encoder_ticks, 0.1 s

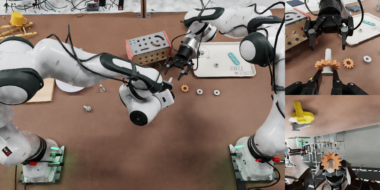R joints 15 44 6 -94 51 74 38, 354 -141 164, -86 49 -15, -50 -86 7, 72. L joints -44 26 -31 -118 102 138 -124, 290 -108 152, 68 -39 -62, -49 -87 0, 24. Camera -188 -2 1049, 44 2 -90, -1 -100 -2
2223,2552,2117,976,2629,2895,2485,72,1551,2339,1696,707,3208,3615,637,24

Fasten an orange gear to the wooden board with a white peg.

2213,2589,2110,1048,2605,2855,2506,72,1565,2338,1712,693,3172,3605,612,0
